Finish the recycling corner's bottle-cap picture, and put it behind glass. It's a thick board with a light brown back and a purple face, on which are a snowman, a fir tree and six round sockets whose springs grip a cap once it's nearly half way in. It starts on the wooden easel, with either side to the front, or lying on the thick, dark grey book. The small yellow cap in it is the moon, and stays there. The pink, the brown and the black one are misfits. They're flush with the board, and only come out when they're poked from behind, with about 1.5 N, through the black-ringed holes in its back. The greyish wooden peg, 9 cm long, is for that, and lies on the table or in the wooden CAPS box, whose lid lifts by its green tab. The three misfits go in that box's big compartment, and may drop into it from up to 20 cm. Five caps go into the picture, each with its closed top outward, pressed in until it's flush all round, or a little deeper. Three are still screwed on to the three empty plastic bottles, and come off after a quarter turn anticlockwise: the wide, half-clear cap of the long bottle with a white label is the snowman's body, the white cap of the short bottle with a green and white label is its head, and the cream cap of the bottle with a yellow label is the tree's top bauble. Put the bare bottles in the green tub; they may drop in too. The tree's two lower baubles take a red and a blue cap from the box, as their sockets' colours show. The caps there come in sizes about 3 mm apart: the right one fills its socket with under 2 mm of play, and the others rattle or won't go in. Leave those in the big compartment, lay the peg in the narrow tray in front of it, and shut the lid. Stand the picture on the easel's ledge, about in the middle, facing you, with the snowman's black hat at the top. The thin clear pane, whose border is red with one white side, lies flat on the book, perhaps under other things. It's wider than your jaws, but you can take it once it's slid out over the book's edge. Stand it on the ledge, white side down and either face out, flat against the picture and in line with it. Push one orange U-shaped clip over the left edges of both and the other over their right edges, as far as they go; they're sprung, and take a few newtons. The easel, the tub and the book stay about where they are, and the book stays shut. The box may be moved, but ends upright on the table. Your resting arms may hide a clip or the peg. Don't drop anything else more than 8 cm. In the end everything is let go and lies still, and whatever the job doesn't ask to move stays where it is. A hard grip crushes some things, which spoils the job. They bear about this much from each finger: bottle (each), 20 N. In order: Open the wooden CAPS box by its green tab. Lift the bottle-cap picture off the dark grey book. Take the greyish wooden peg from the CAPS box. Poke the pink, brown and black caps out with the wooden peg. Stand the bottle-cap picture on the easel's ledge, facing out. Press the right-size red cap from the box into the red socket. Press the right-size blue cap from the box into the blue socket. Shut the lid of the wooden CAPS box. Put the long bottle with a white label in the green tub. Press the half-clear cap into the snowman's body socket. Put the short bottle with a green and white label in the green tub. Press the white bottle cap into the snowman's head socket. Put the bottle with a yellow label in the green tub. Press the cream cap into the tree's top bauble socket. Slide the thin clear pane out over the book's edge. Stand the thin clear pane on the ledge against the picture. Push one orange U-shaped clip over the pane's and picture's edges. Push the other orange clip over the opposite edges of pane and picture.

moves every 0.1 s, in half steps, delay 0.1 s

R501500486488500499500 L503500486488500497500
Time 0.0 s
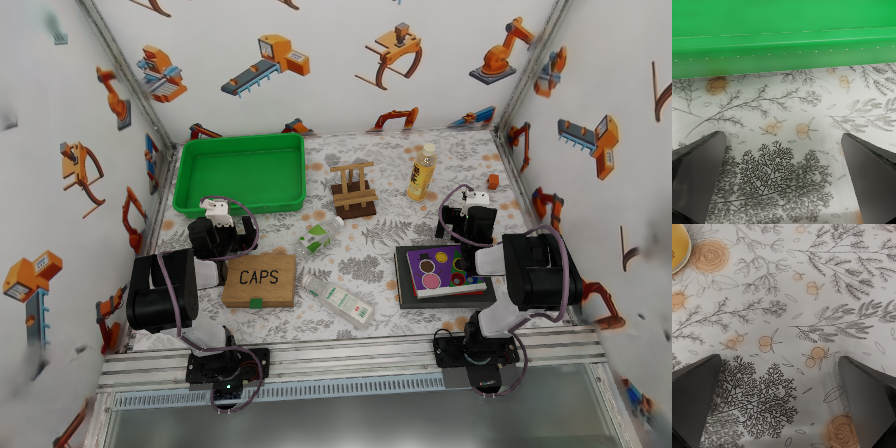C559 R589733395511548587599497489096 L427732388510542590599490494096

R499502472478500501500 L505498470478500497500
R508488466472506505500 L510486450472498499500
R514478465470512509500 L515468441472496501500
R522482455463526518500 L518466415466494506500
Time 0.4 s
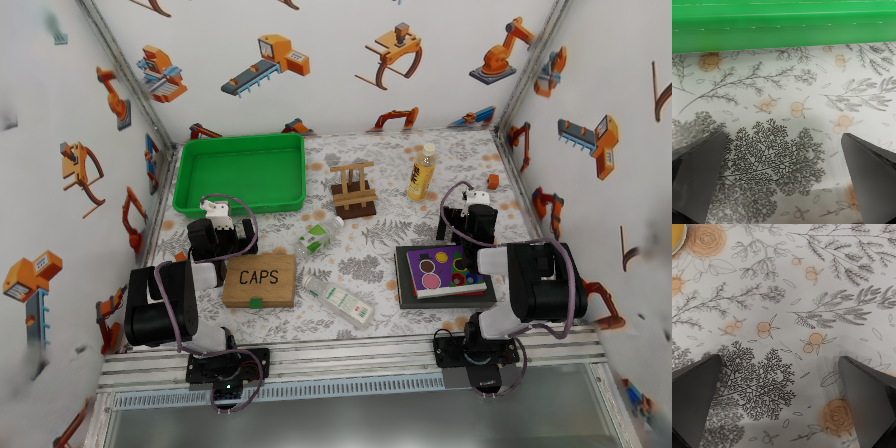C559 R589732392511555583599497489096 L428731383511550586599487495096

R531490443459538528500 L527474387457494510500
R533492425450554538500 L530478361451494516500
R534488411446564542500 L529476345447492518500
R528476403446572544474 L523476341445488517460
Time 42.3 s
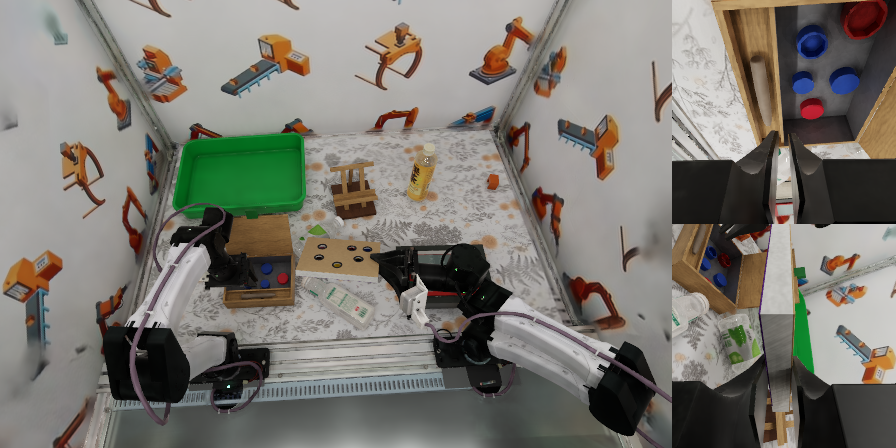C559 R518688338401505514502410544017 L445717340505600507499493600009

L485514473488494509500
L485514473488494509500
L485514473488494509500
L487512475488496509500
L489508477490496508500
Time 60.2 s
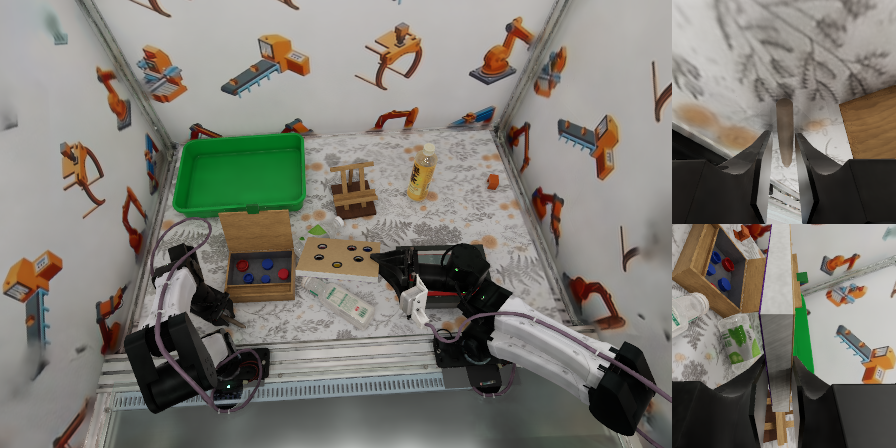C559 R518688338401505514502410544017 L427737323501600501545499589019

L498506502
L500506500
L500506498
L500506498
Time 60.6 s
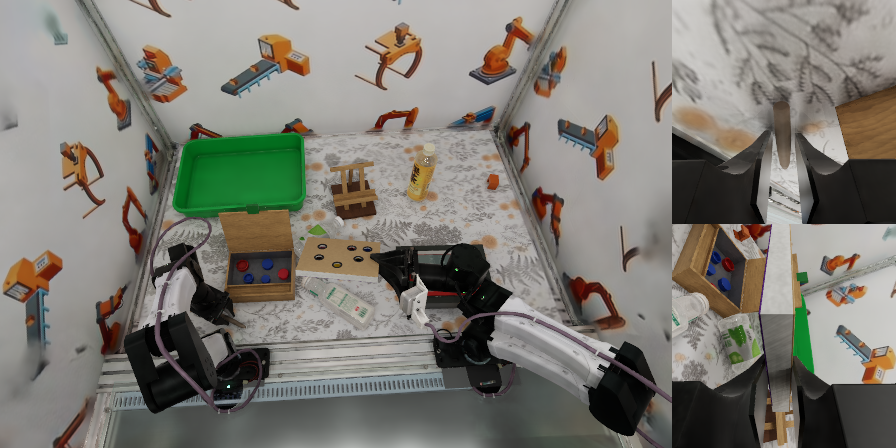C559 R518688338401505514502410544017 L426737323501600502545498589019

L500506496
L500506496
L500504496
L500502496
hold
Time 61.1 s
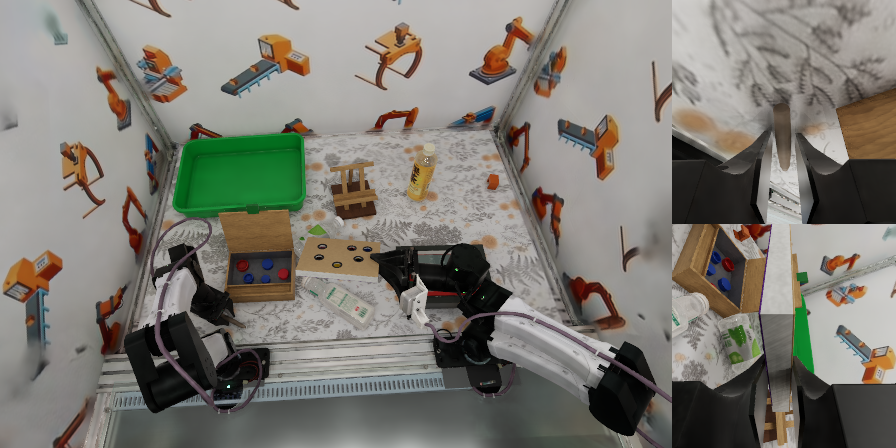C559 R518688338401505514502410544017 L426738323501600502545498589019

hold
L500500498500498500494
L500500498500498500494
L500500500500498500490
L502500502500500500492
L502500500500500500493
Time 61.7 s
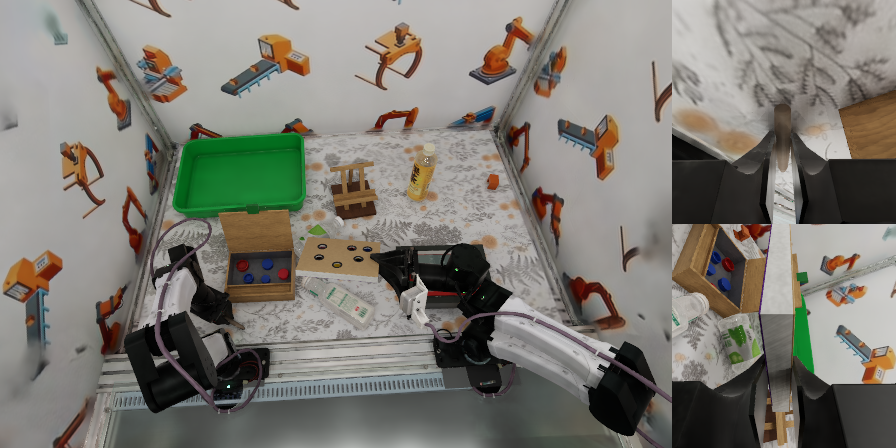C559 R518688338401505514502410544017 L426738323500600501545499589011

L502500500500500500495
L502500500500500500495
L502500500500500500504
hold
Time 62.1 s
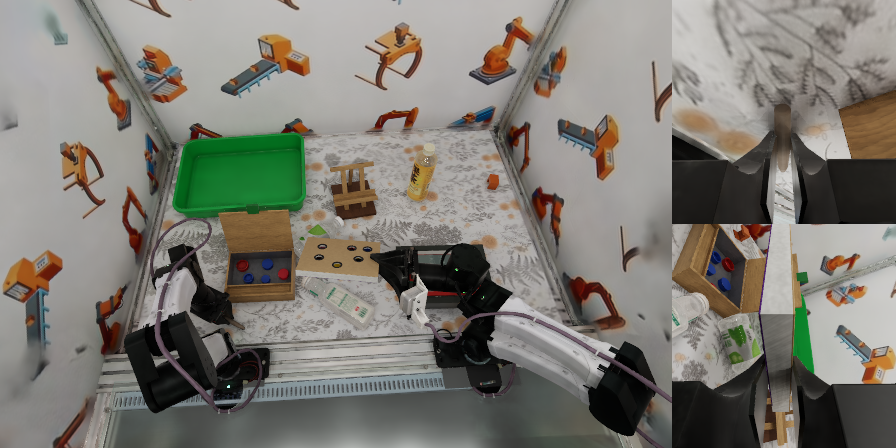C559 R518688338401505514502410544017 L426738323500600501545499589011

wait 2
L505480488496498498500
L509458478490498496500
L509440484494500496500
L506426496500500496500
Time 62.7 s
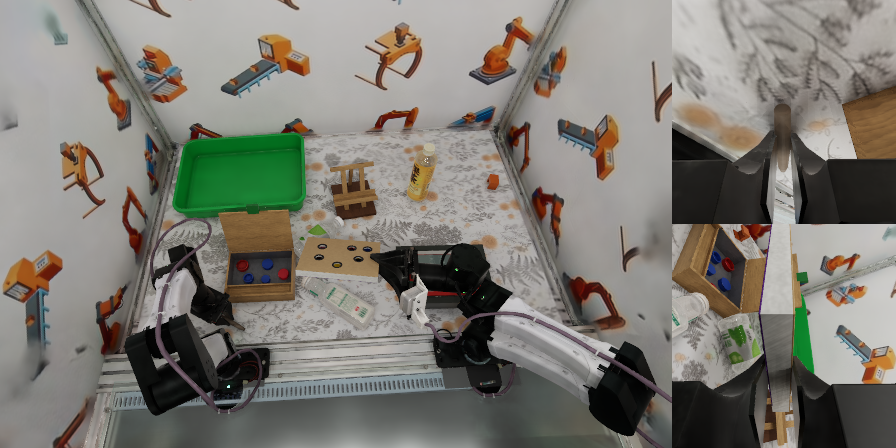C559 R518688338401505514502410544017 L427736322501600500545499589011

L506420506512502497500
L508418506516504495500
L513404515528512493500
L515390523538518494500
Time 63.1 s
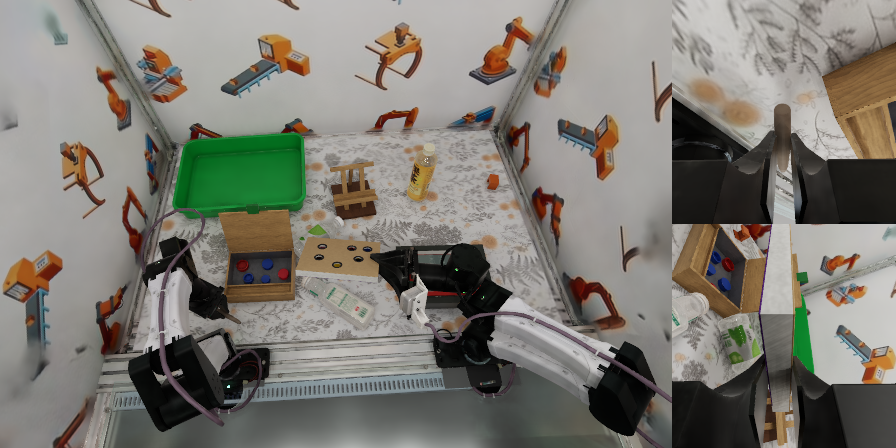C559 R518688338401505514502410544017 L426726324498600508546493589011

L519368533552528496500
L518356539560534501500
R470472507520496507490 L522348543566542505500
R437446513539492516490 L526346545570546509500
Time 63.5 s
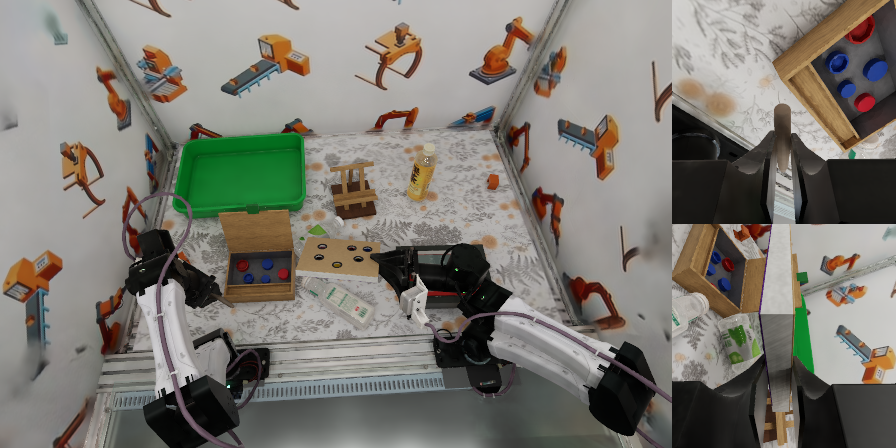C559 R518688338401505514502410544017 L425708330497593536554472579011

R399450519549490514490 L528346553577552516500
R379448522557490517490 L527342565585554522500
R371456522559494519490 L531346571591560528500
R371466520559498519490 L532344580599562535500
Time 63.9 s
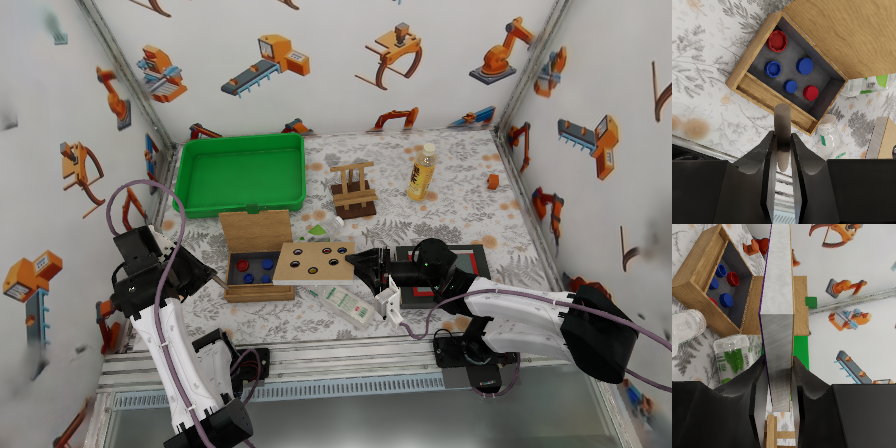C559 R502692339400508505494406534017 L428688336501576565571453553011

R371478514557502517490 L536354578600566539500
R371492512555506515490 L539360572602568541500
R371506516552510510490 L543380564600570543500
R373520520548514508490 L547398556596570544500
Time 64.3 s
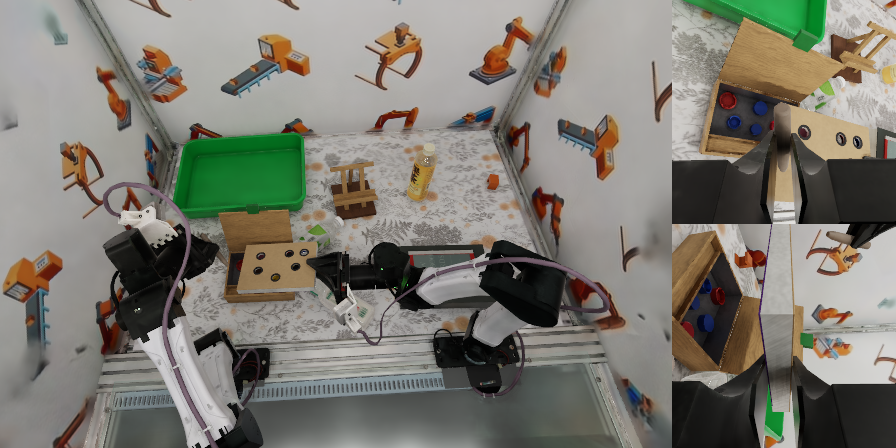C559 R480698340400508501492401514017 L433674345514544589586451512011

R380506535544520510490 L552400546596572552500
R386490545539524514490 L552394536599570559500
R409464554535526518490 L549390522607564567500
R427452559531524519490 L548392510611560571500
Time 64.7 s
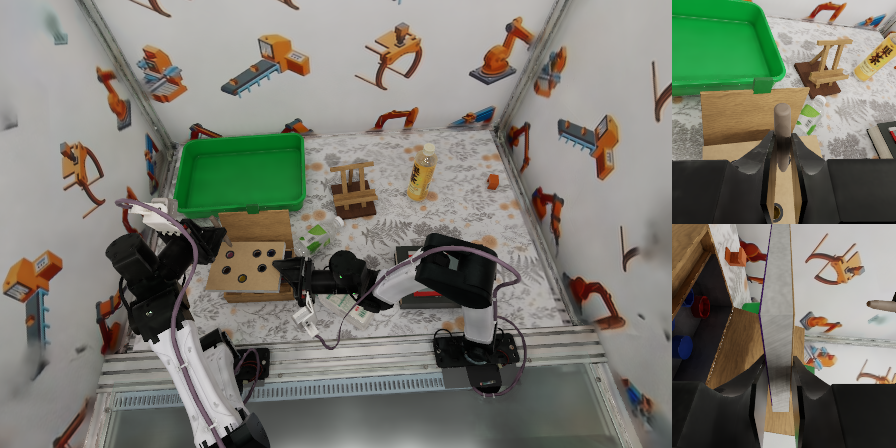C559 R459704344401507508493400497017 L437668353535515592590468471011

R453452556523524517490 L540416500599548565500
R465458554517522515490 L532438493588538556500
R478462553513520513490 L526484493556528537500
R482464553512518511490 L520518495531520519500
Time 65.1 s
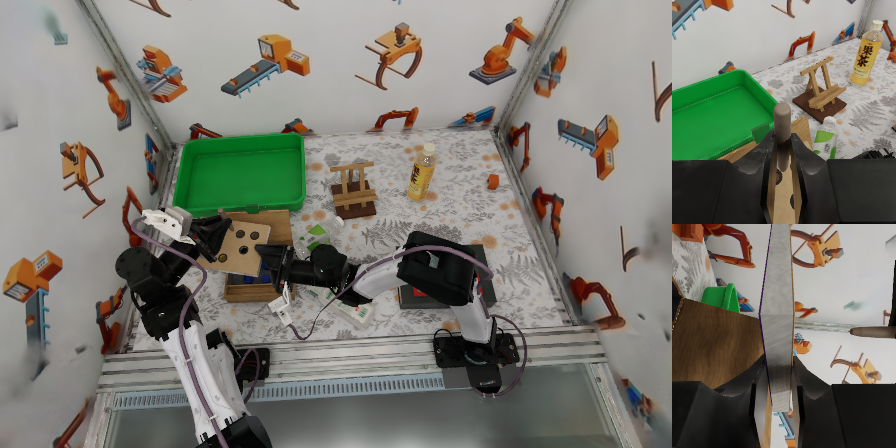C559 R450697351402498518500401488017 L441665356553492584585503447011

R490478540510514506490 L514512495518514511500
R497494528506512502490 L512498495516510509500
R499510516504508498490 L508482494516506509500
R500514510504506498490 L508484496512506509500
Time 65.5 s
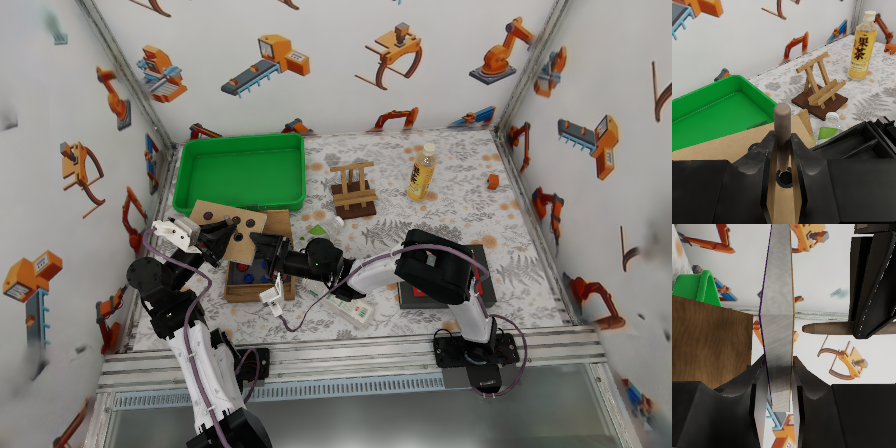C559 R448691356403493523504401484017 L442670356557489581582508444011

R498514510 L506486496510504506500
R498514508 L506486494510506506500
R498508508 L506486494508506506500
R500498504 L506484494508506506500
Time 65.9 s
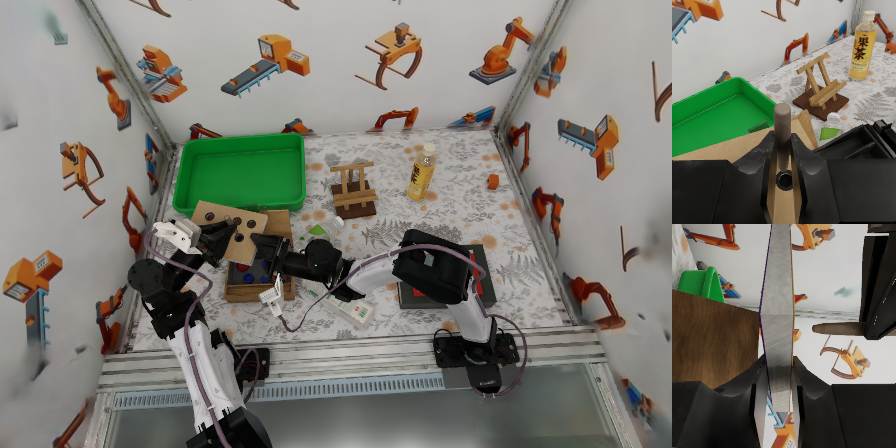C559 R448694356403494524502401484017 L442671356558488581582510443011

R500490502 L508484496508504506500
R500490502 L506484496508504506500
R500492500 L504484496508504504500
R500494500 L504486496506502504500
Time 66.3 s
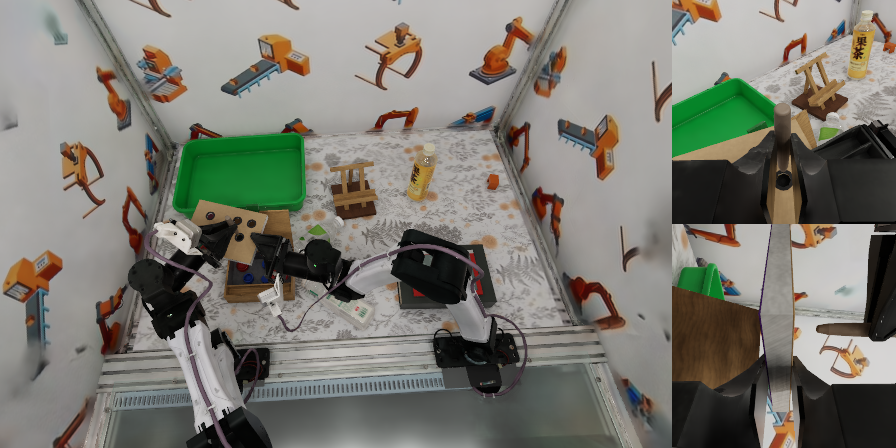C559 R448694357403494525502401483017 L442670356558488580581511443011

R500496500 L502488498
L502494500
L500494500
L500494500
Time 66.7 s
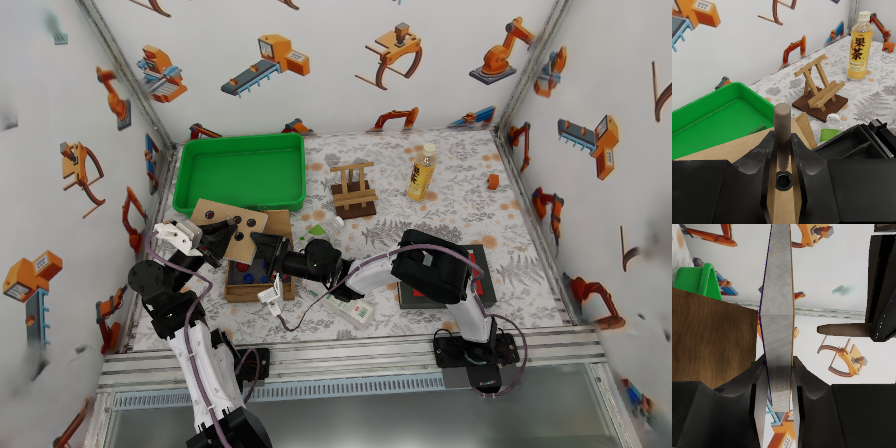C559 R448693357403493525503402483017 L443669356559487580580513442011

L500494500
L500494500
hold
hold
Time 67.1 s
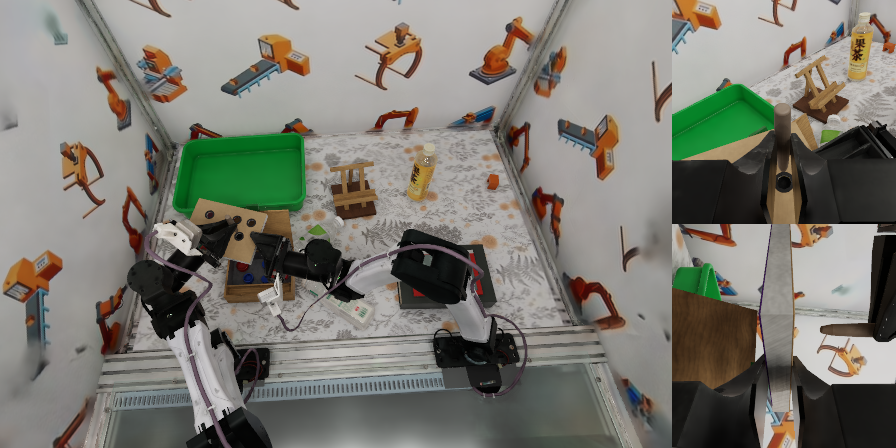C559 R448693357403493525503402482017 L443668356559487579580514442011

hold
hold
hold
hold
hold
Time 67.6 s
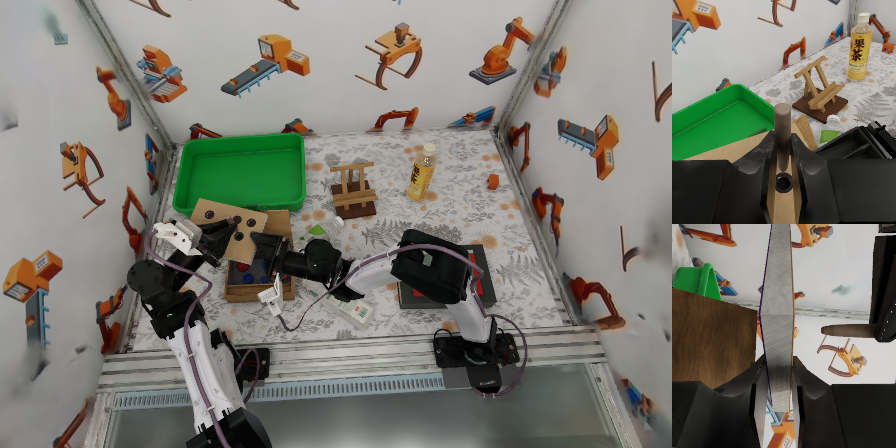C559 R448693357403493525503402482017 L443669356559487579580513442011

hold
hold
L498502498506500502500
L496506496510502504500
L496514496512502503500
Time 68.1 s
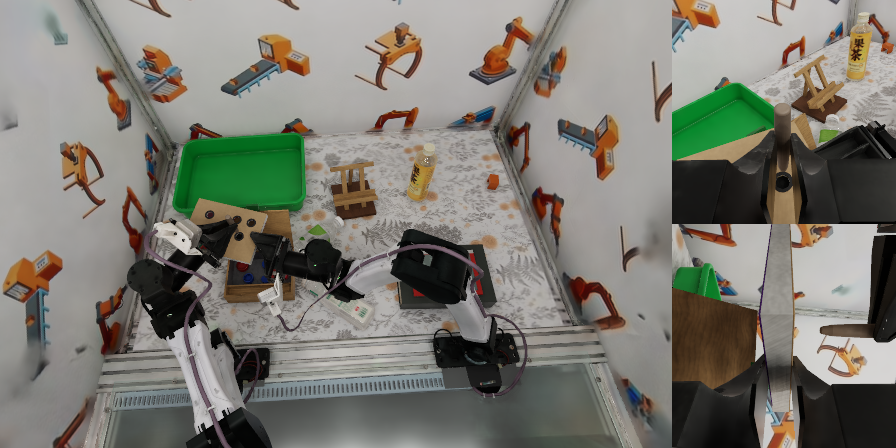C559 R448693357403493525503402482017 L443668355560487579580514442011

L496526496508502500500
L494534498
L494534498500502496500
L496532500
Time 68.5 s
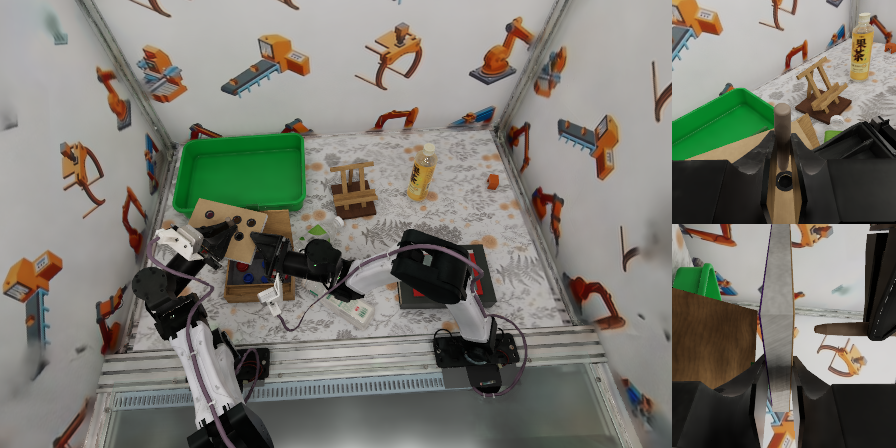C559 R448693357403493525503402482017 L443670355560484579580517443011

L498532500
L500528500
L500530500
R502498500 L500532500
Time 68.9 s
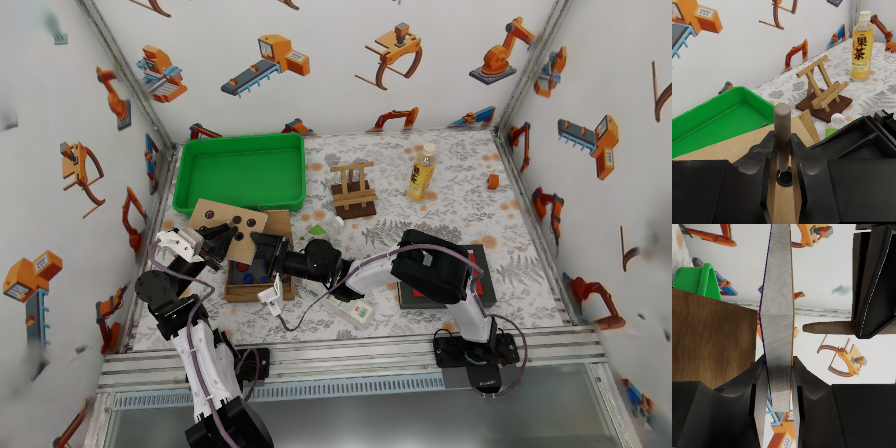C559 R448693357403493525503402482017 L442673356560483578580517442011

R502496502 L498536502
R500490500500498502490 L498538500496502496500
R500482496502498504490 L500540500494502496500
R500478496502498506490 L502538498494502496500
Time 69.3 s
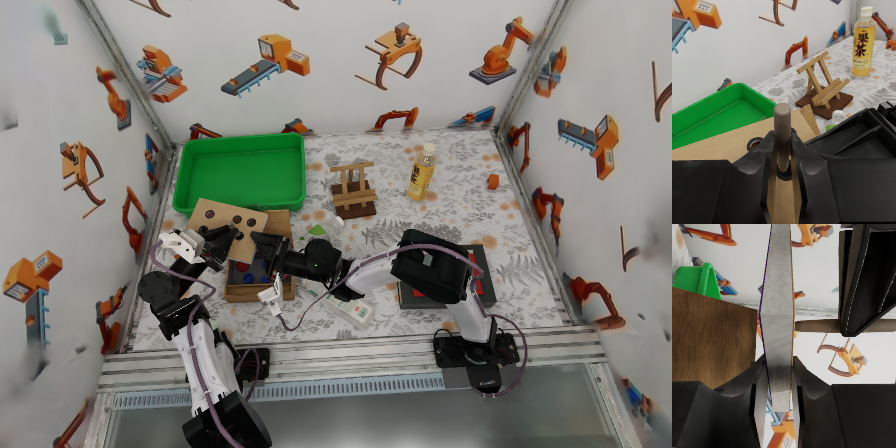C559 R448693357404493525503402482017 L442676357560484579580516442011

R500474494504498508490 L504536498494504498500
R500472492504498508490 L502536498
R500472492504498508490 L502536500
R500476492502498506490 L502536498
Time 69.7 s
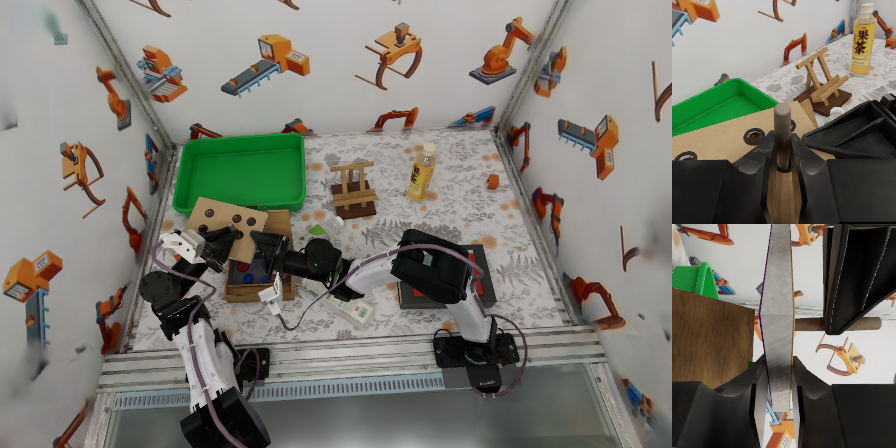C559 R448692357404492525503402482017 L441678357560484579580514442011

R500478494502498506490 L502538498
R500482496 L502534498
R500486496502500504490 L502530498498500498500
R500486496 L502528498
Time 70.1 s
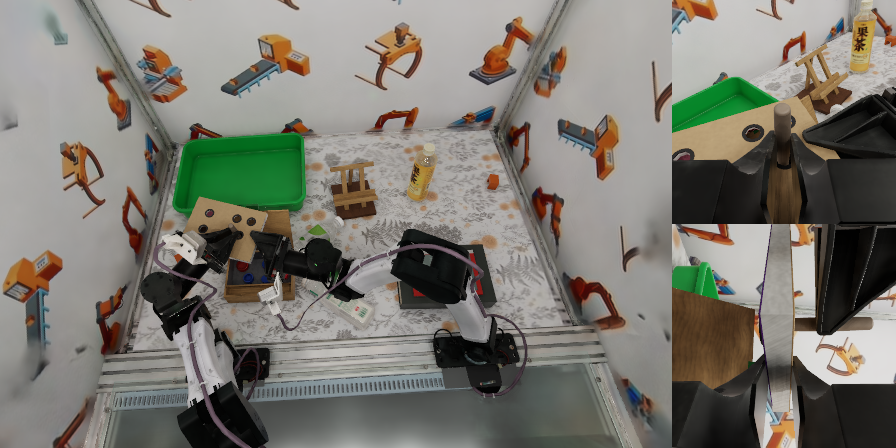C559 R448692357404492525503402482017 L441680357560485578580514441011

R500484496 L502526498
R500486496 L500524498
R500488496 L500520498
R500488496 L500516498
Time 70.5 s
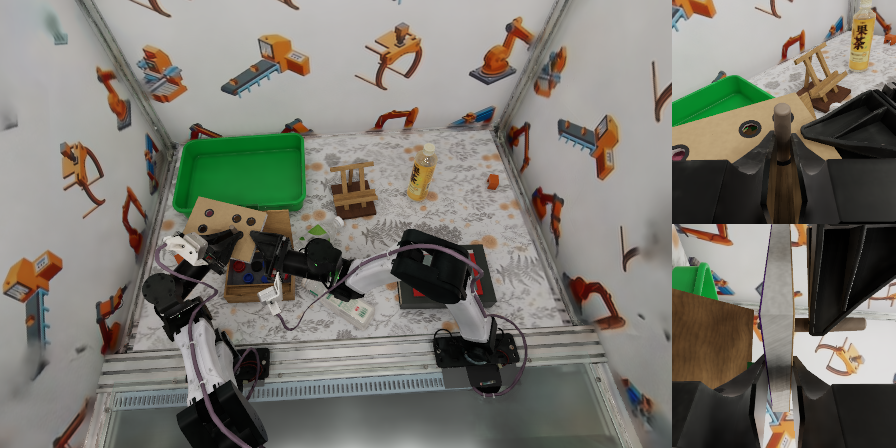C559 R448692357404492525504402482017 L442681357560485578580514441011

R500488496 L500510498
R502488498 L500504500
R502488498
R502488500
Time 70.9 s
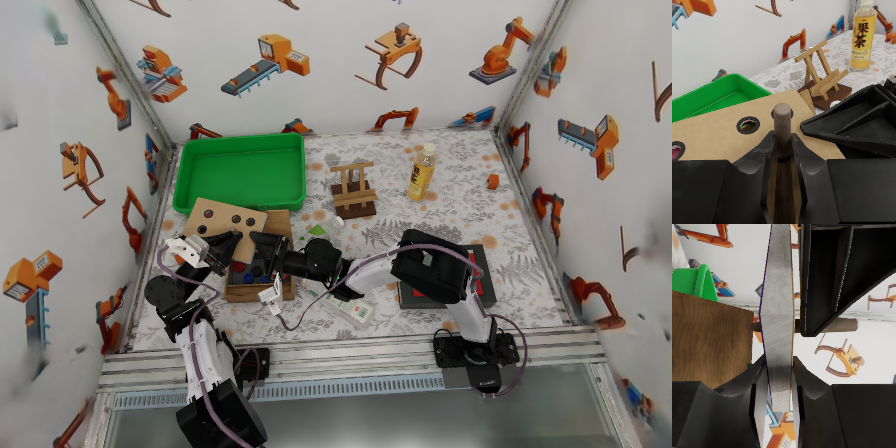C559 R448692357403492524504402482017 L442683357560484578580514442011

R502490500
R502490500
R502492500
R502494500
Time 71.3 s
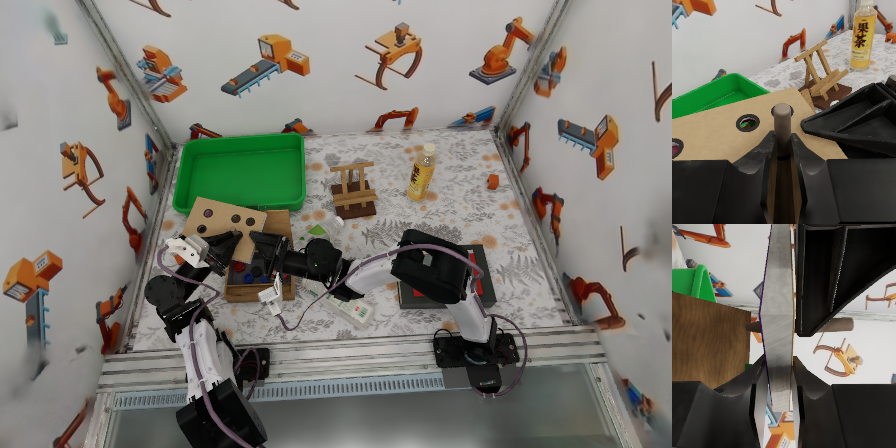C559 R448691357403491524505402482017 L442683357560484578580514442011

R502494500
R502494500
R502496502
R502496502
R502496502
R502496500
R502496500
R502496500
R502496502
R502496502 L500500500496500498500
L500500498494500496500
L500488496492500496500
R502496500 L502474492490500494500
R502496500 L503452488492502496500
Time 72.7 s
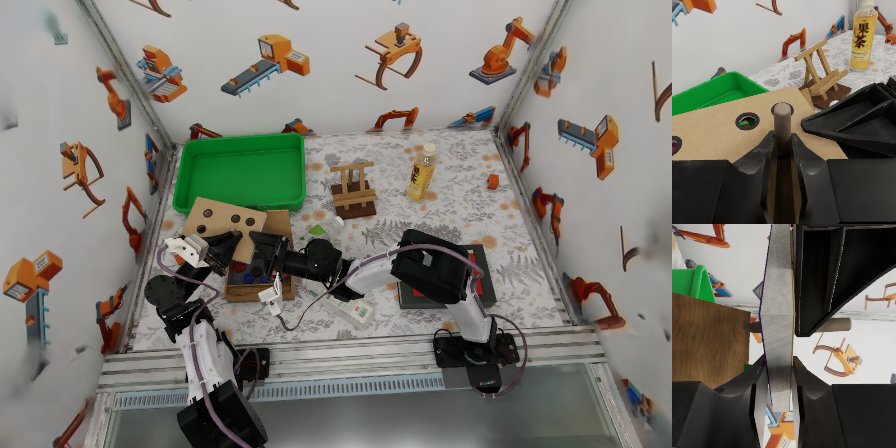C559 R448691357403490524505402482017 L442683357559485579581511442011

L507436484
R502504502 L509422482504504504500
R500508502 L509418480508504508500
R508510498 L505434480511504513500
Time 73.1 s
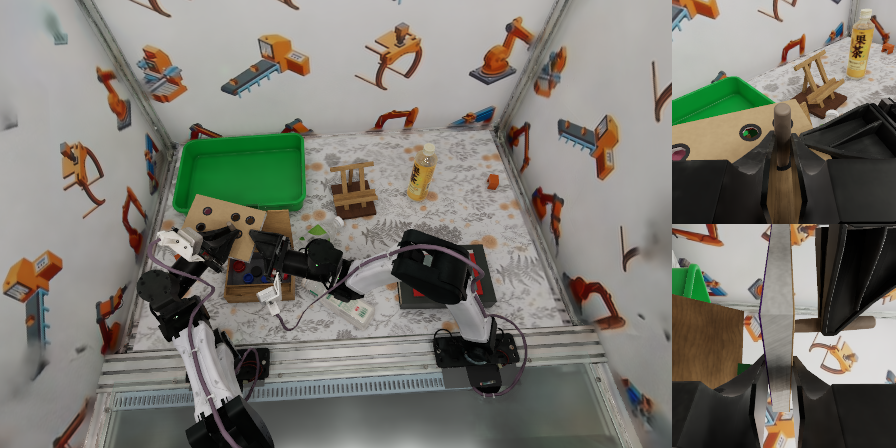C559 R448690357404488525507402481017 L442675356559485580581510442011

R514510495 L501450482513506515500
R533514487498496496490 L495460480519506519500
R545520484498496494490 L493456478525508523500
R537518486498496496490 L497462480523508523500
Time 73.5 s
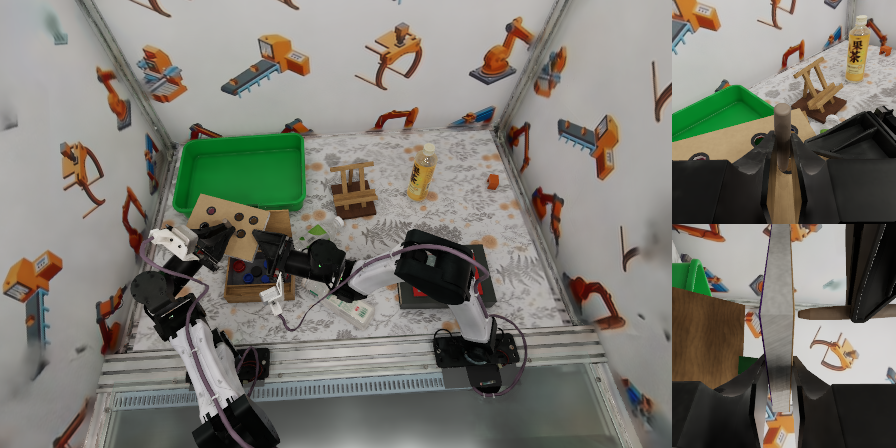C559 R451690357404490526505402481017 L441669354560484578580514442011

R531512485 L495482486513506515500
R527510483500494500490 L492494490508504510500
R529514483500494498490 L484502495502500506500
R525512483500494500490 L482504499500498504500
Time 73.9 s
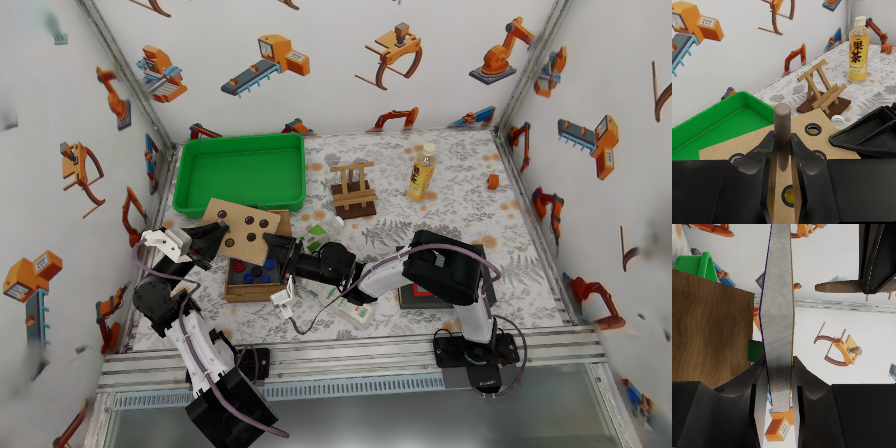C559 R456692356404492527503402482017 L439668354562483577578518441011

R519508485500494500490 L488500495502498504500
R515506485500494500490 L490500498502498504500
R513508487500494500490 L490502500500498504500
R513508487500494500490 L488502501500498502500
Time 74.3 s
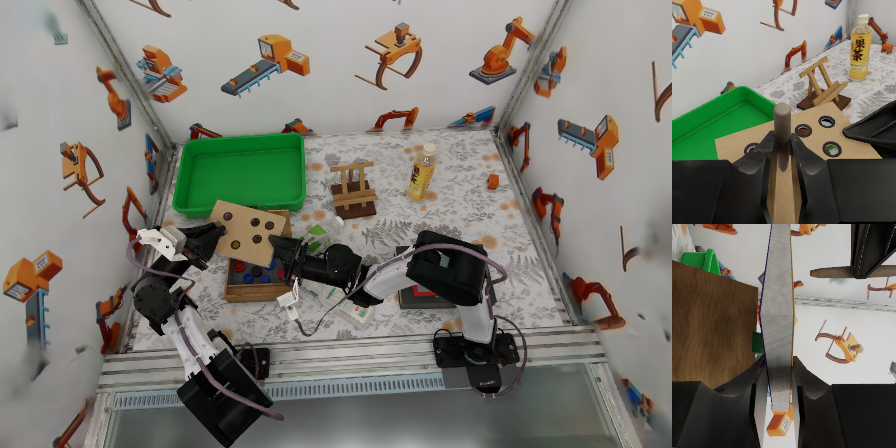C559 R459693355404492527503402482017 L436669354561484577579515441011

R513510487498494498490 L484504503498496502500
R511510488498494498490 L484502503
R506508490498494498490 L490500500
R504510490498494498490 L494498498
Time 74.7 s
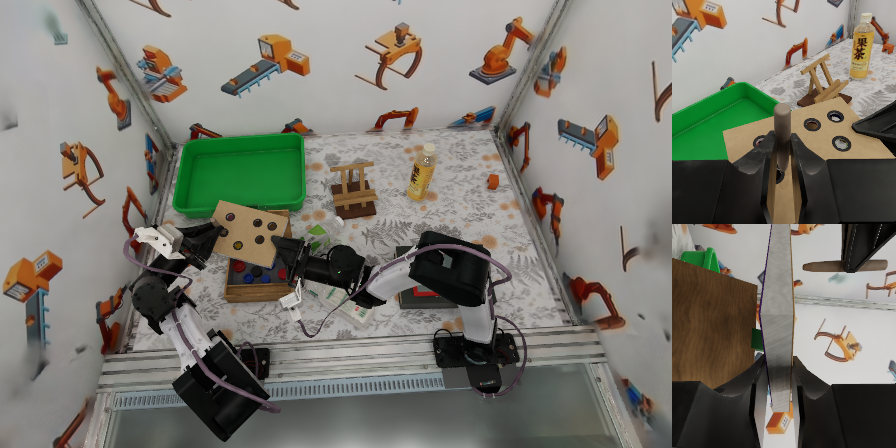C559 R461692354404492527503402482017 L435670355561485578580513441011

R502514490498494498490 L494496498
R502516490498494498490 L494496498504498504500
R502514490498492498490 L494496498504498504500
R502512490498494498490 L498496498
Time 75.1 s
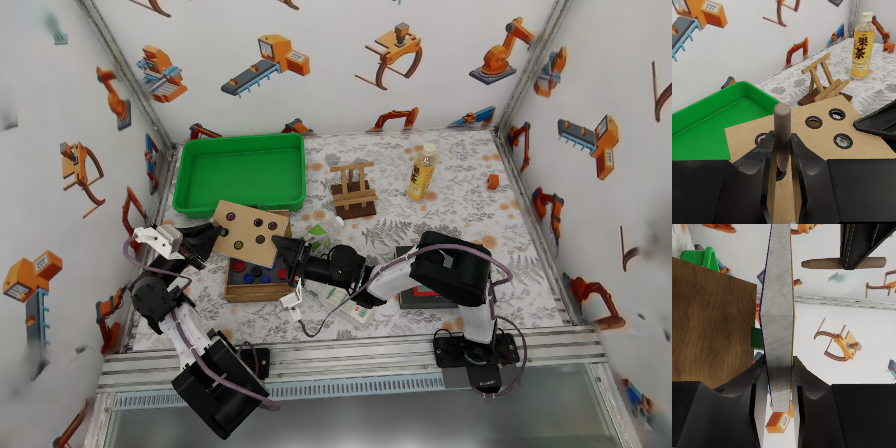C559 R461693354404492527503402482017 L434670355560485578580513441011

R500508492 L500496498
R498504492
R496500494
R496500496
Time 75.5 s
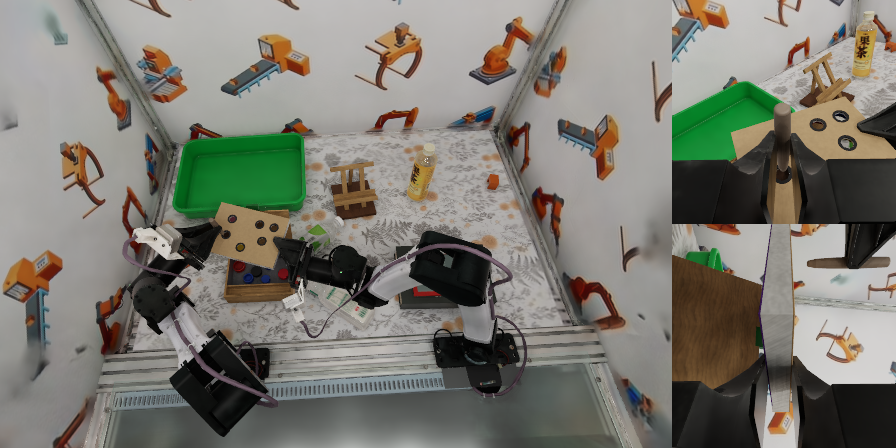C559 R462694354404493526502402482017 L434670355560485578580514441011

R498502498
hold
hold
hold
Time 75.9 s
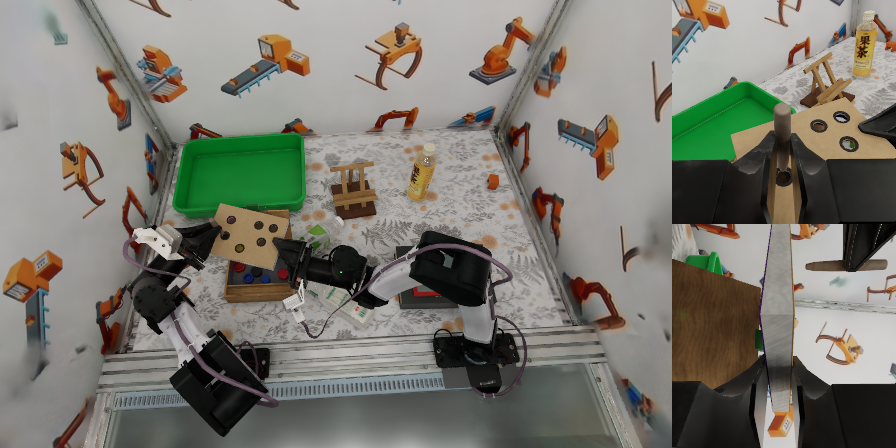C559 R462694353403493525503402483017 L434670355560485578580514442011

hold
L502506504
L502510506498500498500
L502518508
L500522510
L502524510496500496500
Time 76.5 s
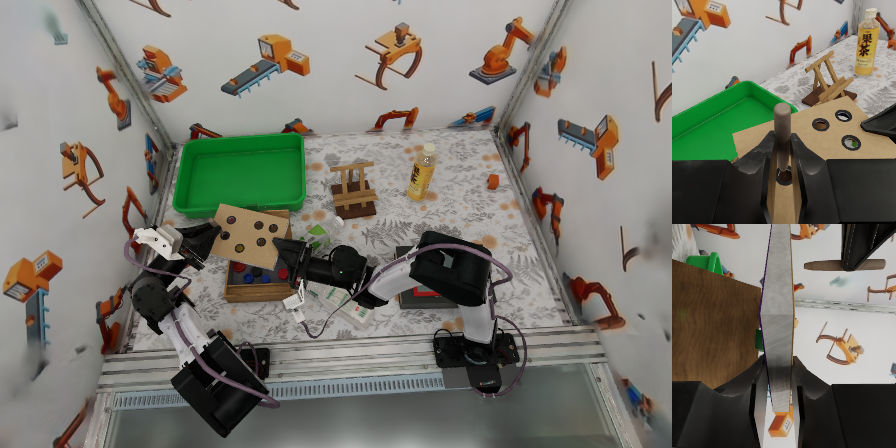C559 R462694353403493525503402483017 L434671355560485579580515442011

L502522508
L502522508
L500522508
L500522508
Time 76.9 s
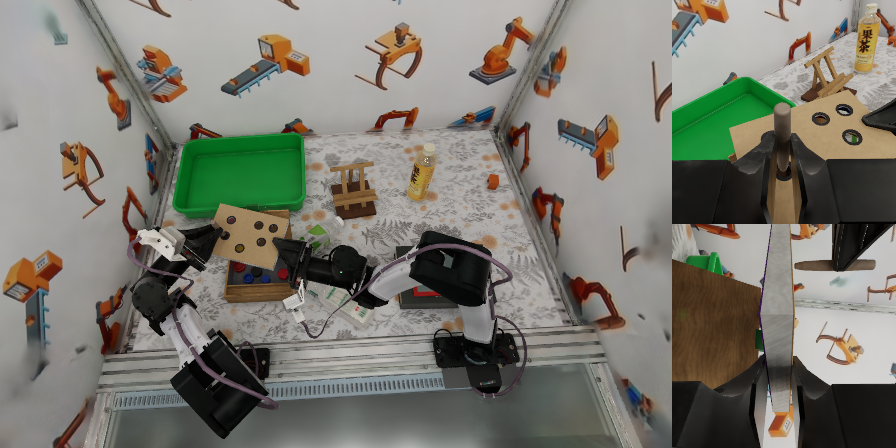C559 R462694353403493525503402483017 L434674356560486579580514442011

R498500500 L502522508
R498494498502500502490 L502524508500502498500
R498488498504500504490 L504522506
R498482498504500506490 L504520506502502500500
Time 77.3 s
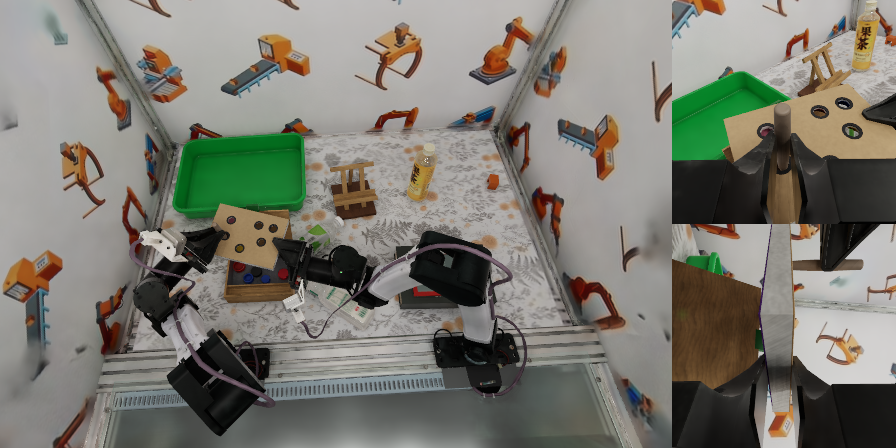C559 R462694353403493525503402483017 L433677356560487579580511441011

R500478498504500508490 L508518502
R500476498504500508490 L508516502
R500476500506500508490 L506520504500502500500
R500478500504500508490 L506518504
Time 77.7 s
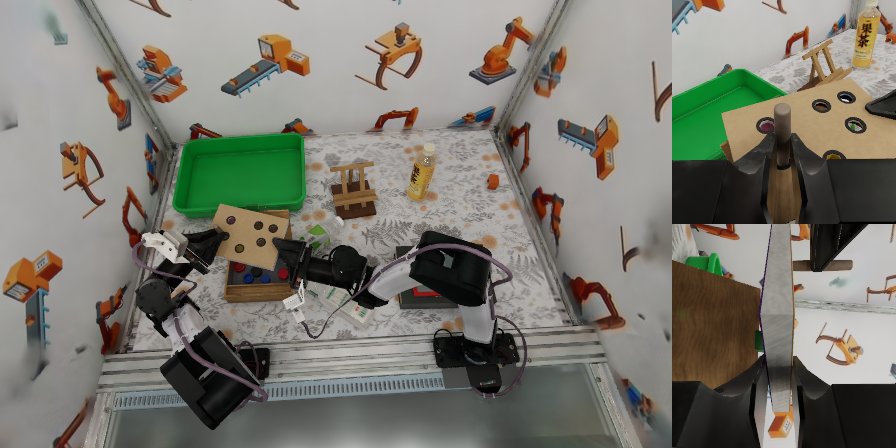C559 R461694353403493525503402483017 L433680356560487579580511441011

R500478500504500508490 L504516506
R500484502504502506490 L504514506502500500500
R500492504502502502490 L504512506
R500496504 L504508504
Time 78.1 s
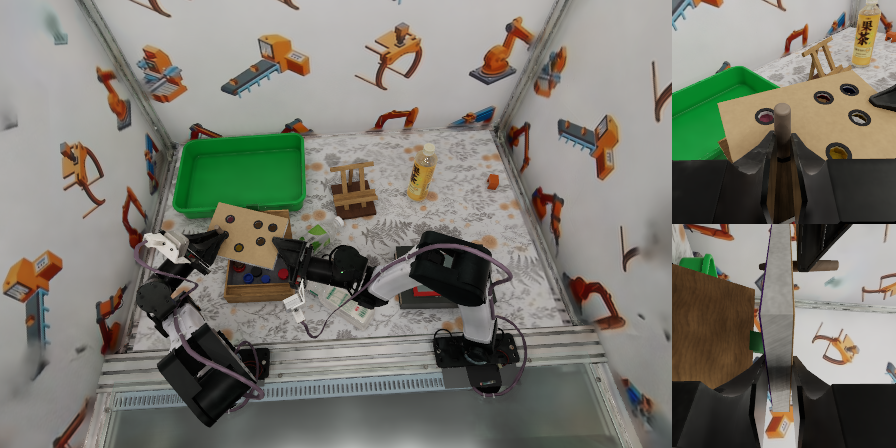C559 R461692353403491524505402482017 L433681357560487579580510441011

R500498504 L504504504
L504502504
L504502504
L502504504
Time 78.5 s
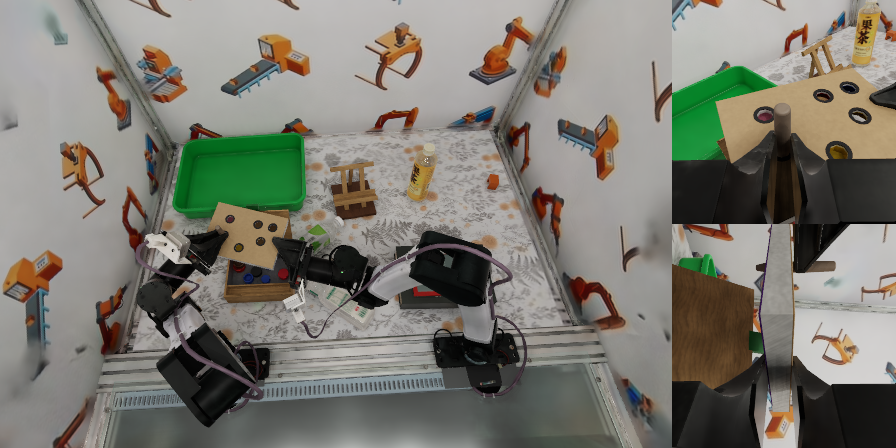C559 R461692353403490524505402482017 L434682357561487578580511440011

hold
hold
hold
hold
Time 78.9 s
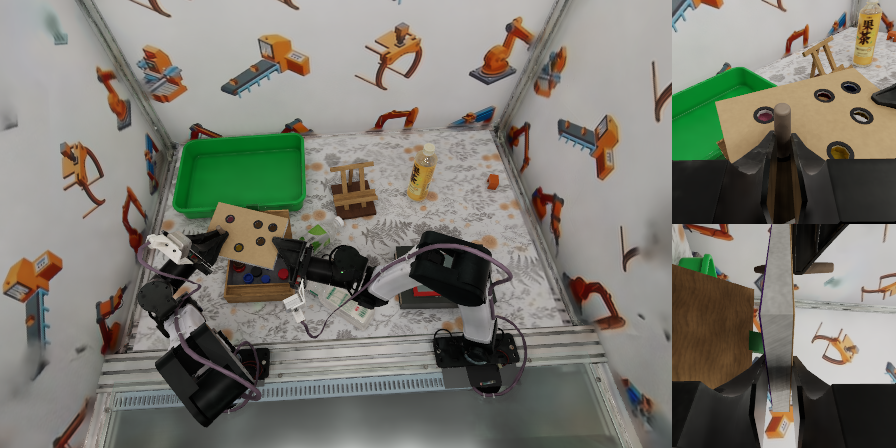C559 R462692353403490524505402482017 L434682357560486579580511441011

L500500500496500496500
L498500500492500494500
L498486498490500494500
L498470496490500494500
R498496500 L500448490494502498500
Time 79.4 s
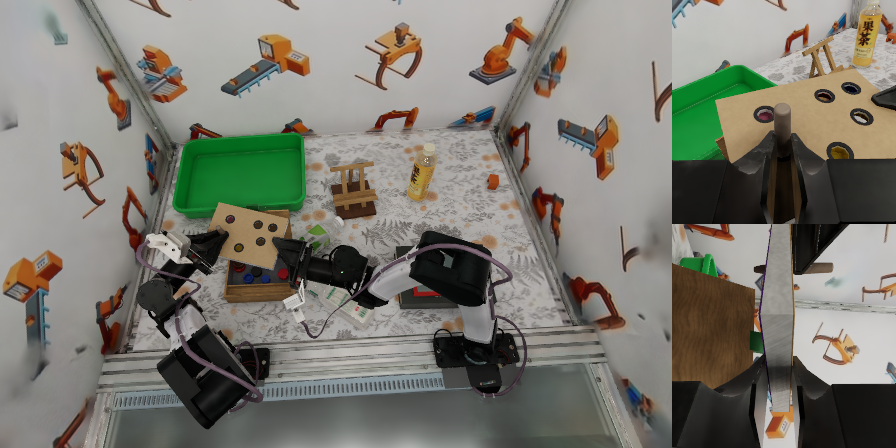C559 R462692353403490524505402482017 L434682357559486579581508441011

L503434488496504500500
R498508502 L505434486496504498500
R500512502 L505436484492504496500
R508510492 L506472492484500489500
